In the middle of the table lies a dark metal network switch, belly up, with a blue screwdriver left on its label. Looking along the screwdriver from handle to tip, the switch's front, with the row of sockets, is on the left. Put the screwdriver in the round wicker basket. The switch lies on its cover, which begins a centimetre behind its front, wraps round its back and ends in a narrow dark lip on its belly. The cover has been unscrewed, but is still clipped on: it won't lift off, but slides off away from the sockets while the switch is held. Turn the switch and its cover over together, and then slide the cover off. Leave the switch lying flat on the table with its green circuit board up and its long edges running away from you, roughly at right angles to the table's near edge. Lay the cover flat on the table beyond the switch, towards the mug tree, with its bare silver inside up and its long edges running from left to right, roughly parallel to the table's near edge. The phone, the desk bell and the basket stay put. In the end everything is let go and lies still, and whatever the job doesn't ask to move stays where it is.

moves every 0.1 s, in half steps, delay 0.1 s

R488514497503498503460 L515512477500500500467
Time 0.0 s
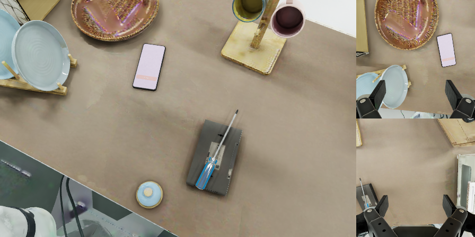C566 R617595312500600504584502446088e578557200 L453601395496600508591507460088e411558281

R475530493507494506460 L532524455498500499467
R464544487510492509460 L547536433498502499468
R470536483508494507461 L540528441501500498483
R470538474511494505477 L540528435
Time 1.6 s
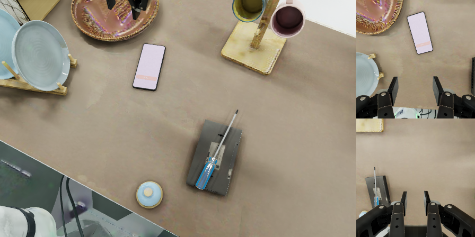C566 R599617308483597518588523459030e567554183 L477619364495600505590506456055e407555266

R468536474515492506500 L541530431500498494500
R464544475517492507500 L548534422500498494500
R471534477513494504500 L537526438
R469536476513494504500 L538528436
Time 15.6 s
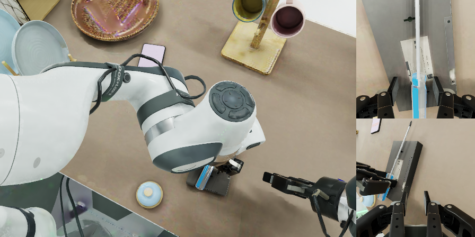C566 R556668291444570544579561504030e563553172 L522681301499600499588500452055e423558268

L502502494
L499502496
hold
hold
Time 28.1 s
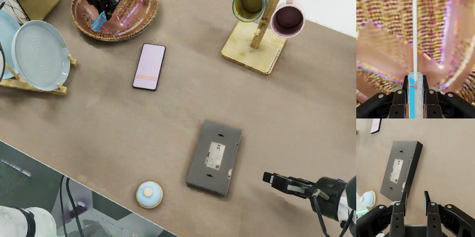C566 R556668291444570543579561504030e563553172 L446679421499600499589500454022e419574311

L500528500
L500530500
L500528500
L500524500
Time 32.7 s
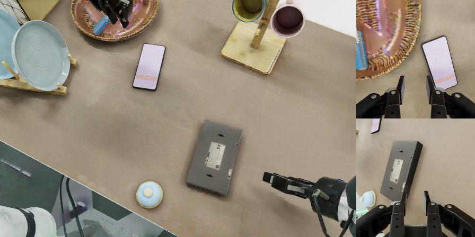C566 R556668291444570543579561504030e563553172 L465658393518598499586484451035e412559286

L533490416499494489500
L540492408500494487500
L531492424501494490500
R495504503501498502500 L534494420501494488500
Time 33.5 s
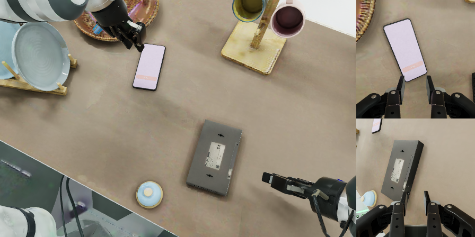C566 R555668291443570543578562504030e563553172 L476657372531595498584472453035e408555271

R484518520504496507500 L535496418501498484500
R481520522504496507500 L541498410501500482500
R485518523505496506500 L533498424502500486500
R484516526507496506500 L533498422501500484500
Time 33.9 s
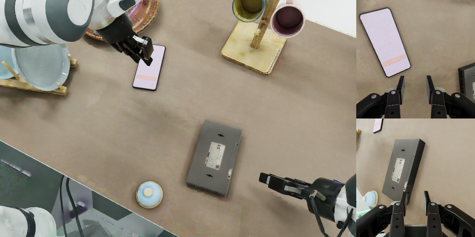C566 R554669291441568543577564504030e564553174 L482658362538592498582465454035e405555265

R481516530506496508500 L536500419502500480500
R478516531506496508500 L541502412500500477500
R481516528505496506500 L532502426501500482500
R481516530505496506500 L533504424502500480500
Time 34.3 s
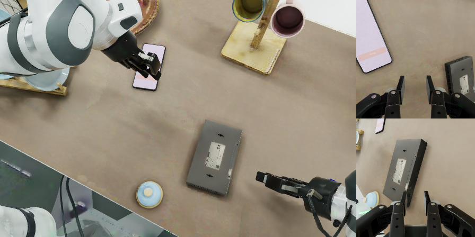C566 R552671292439566544575566505030e565553177 L489659350548588498578457454035e402554258

R481518530507496506500 L536504421500500477500
R478518531506496508500 L543508411502500473500
R481518528507496506500 L534506427500502479500
R481518530505496506500 L535508425500502477500
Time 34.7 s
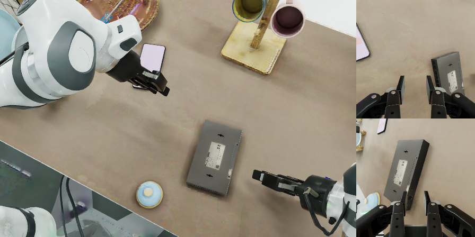C566 R551672293437564544573568506030e565553180 L494661341556583498573449454035e400555255

R481518530507496506500 L537508423500502473500
R478520531506496508500 L546512416501500467500
R481518528505498506500 L536508429501502475500
R483520528505498506500 L536510429501502475500
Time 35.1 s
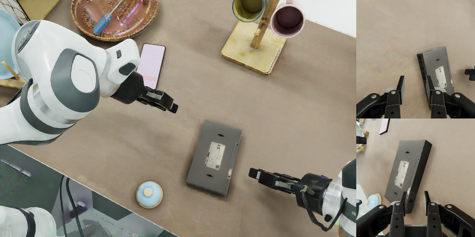C566 R549673295435562544571570507030e566554183 L500664331567574498566440454035e397555253

R481520530505498506500 L540506428500502471500
R478520531506496508500 L547510420499502466500
R481520528507496506500 L536506434499502475500
R481522528507498506500 L536520442498502479500
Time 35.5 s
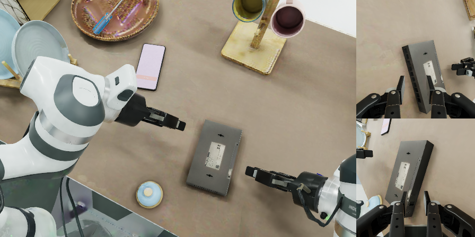C566 R547675296433560544570571508030e567554186 L505667321576565499557432454035e396555254

R483522530507498506500 L537526453499502481500
R481522530505498506500 L540532456499504481500
R484520526505498506500 L541530460496506484500
R484520526505498506500 L538528472497506489500
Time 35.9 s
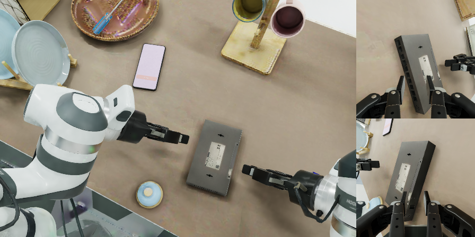C566 R545676298431558544567573509030e568554190 L507673314582558500551428454035e399555256

R484518525505498506500 L533524481496506493500
R486518525505498504500 L531520486496504493500
R487516523505498504500 L533514489496504493500
R487516523505498504500 L534512491498504493500
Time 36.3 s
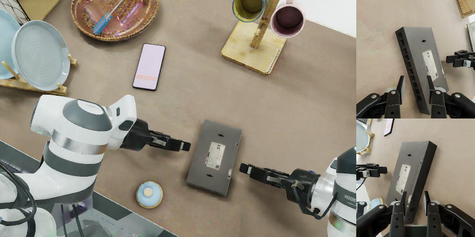C566 R544677299430556544566574510030e569555192 L508677312582557499550427454035e402554258

R487516521505498504500 L535510494498504493500
R487516521 L535508494498504493500
R489516522 L535508496498504493500
R490514520 L533502495495504494500
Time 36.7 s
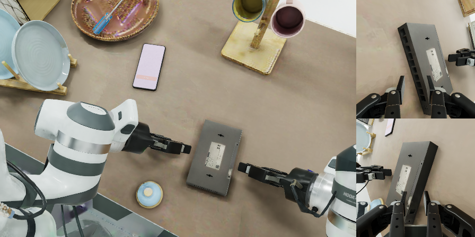C566 R543678300429555544565575510030e569555194 L508681312582557499550427453035e405555261

R490514518 L532498497495504494500
R492512519 L530492496496504493500
R493512517 L530490496498502493500
R493512517 L528488498498502493500
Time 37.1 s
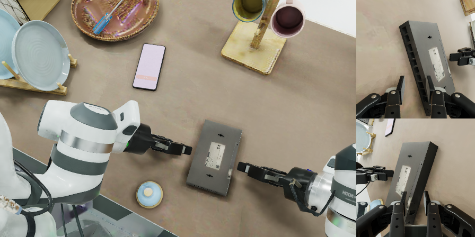C566 R543678300429555544565575511030e570555195 L509682312582557499550427454035e407555262

R494512515 L528488498498502493500
R497510510 L524490497497502495500
R502508507 L518494497
R505502504 L509498497
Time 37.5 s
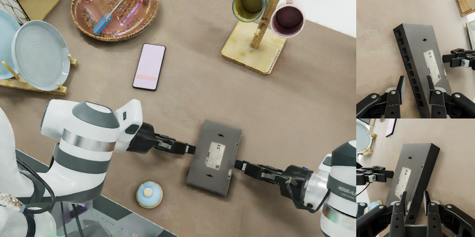C566 R542679302428554544564576512030e570556197 L512680312584555498548426453035e408555262

R504498501 L503500497
R502496499
R501496496
R501498496
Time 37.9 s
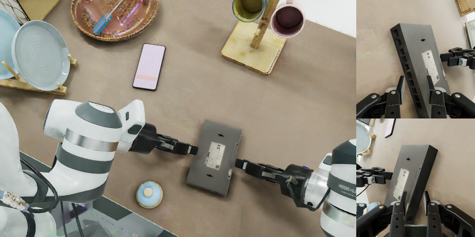C566 R542680303428554545564576512030e570556198 L513681311584555497547425454035e409555263

R501498496
R501498496
R501498496
R501498496
R501498496
R501498496
R499498496
R499498496
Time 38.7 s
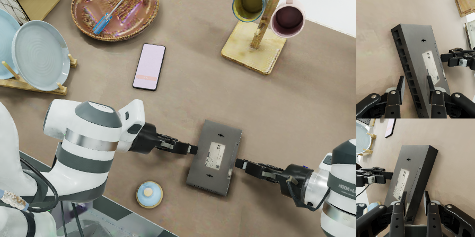C566 R542680303428554545564575512030e570556198 L513681311584555497548425454035e408555263

R499500496
R499500496
hold
hold
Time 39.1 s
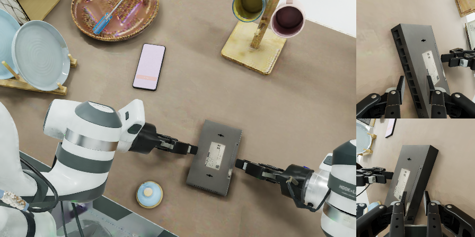C566 R542679302429554545565575513030e570556197 L513681311584555497548425454035e408555263

hold
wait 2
R488510507 L506508500500502500494
R478520512 L514516502500502500494
R478520512 L514518502500502500495
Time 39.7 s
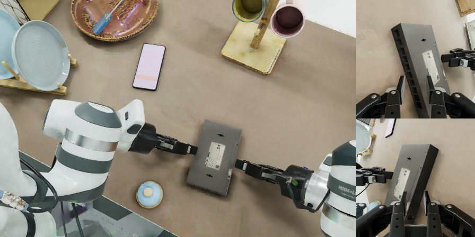C566 R542679302429554545565575512030e570556197 L513681311584555497548425454032e408555263

R471520514 L525518499
R472518517 L534518499
R473516519 L538516499
R477514522 L537514501
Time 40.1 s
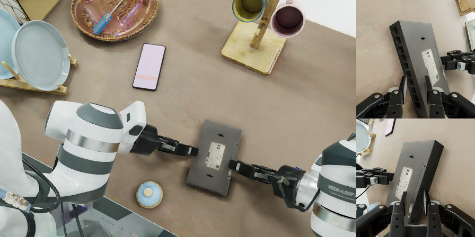C566 R538680302429554545565575511030e569556198 L514681310584554497547424455030e409555264

R479512523 L537516501
R478510525 L535516502
R474510524 L537516501
R468510524 L540516497
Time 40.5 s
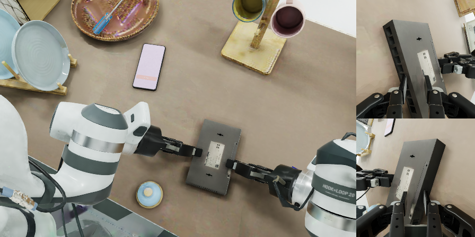C566 R537681303430555545565575510030e569556198 L516681310584554497547424456030e411555264

R466510523 L540516497504504501500
R467510521 L539516495504504501500
R465510519503496503500 L537516494504504501500
R465510519503494505500 L538516492504504501500
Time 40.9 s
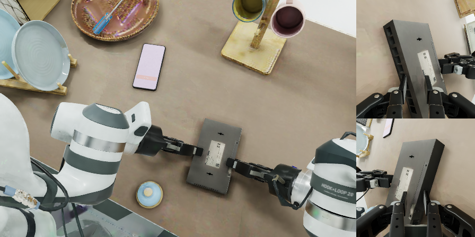C566 R537681303431556546566574510030e569556198 L516681310584554498547424456030e411555264

R463510518503494505500 L538516492504506501500
R464508516501494504500 L536516492504506501500
R464508516501494504500 L536516492501506502500
R464508516501492504500 L536514492501506502500
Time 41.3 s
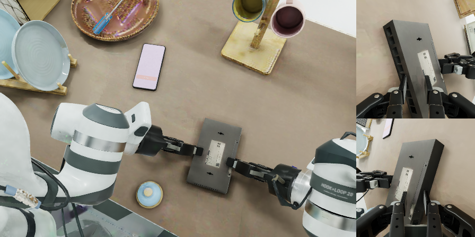C566 R537681304431556547566574509030e568556198 L516681310584554498547424455030e411555265

R457504519501492504500 L545510488
R448500520501492504500 L552506486
R448490520501492504500 L552498486
R448482520503492505500 L550488486
R449462518495492509500 L551468484494506500500
R449444518490492512500 L551450484487506502500
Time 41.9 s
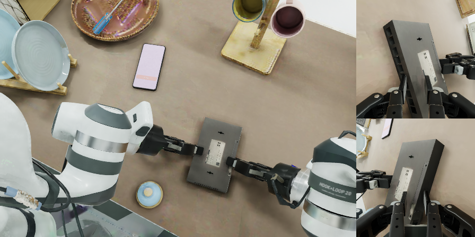C566 R537681304432557547568573509030e568556198 L517681311583556499549426455030e411555264

R451428517476494518500 L553434484474508505500
R455416518465494521500 L555422485462508508500
R458414517457496525500 L557418483454508507500
R460418515454496530500 L557420483450508508500
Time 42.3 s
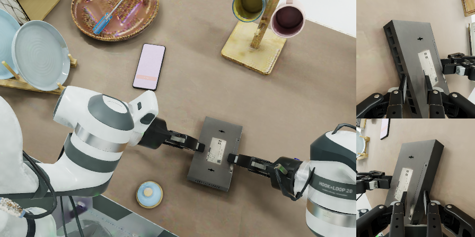C566 R538675305432561540566575496030e568555195 L517676312579561490555424466030e409555263

R461426513451496531500 L558426482448510507500
R461432511449496533500 L558432482446510507500
R463436512447498532500 L558436482443512508500
R465442513447498532500 L559438484443512510500
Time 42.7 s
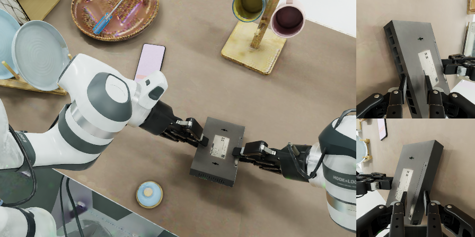C566 R539668305427562529559578479030e569555194 L518669312575562476559422482030e407555263

R466448515446498534500 L560444487442512512500
R470454516444498534500 L562450489444512513500
R472460519444498534500 L563456492444512513500
R473464519444498534500 L562460493444512515500
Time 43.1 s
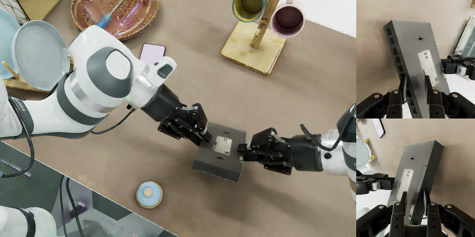C566 R541661304421559516547576455030e571556197 L520663311569558457566425503030e410555268

R473468521444498534500 L562464495444512515500
R473470521444498534500 L564466496443512517500
R475474522445498532500 L561470497443510517500
R475476522445498532500 L561472497445510517500
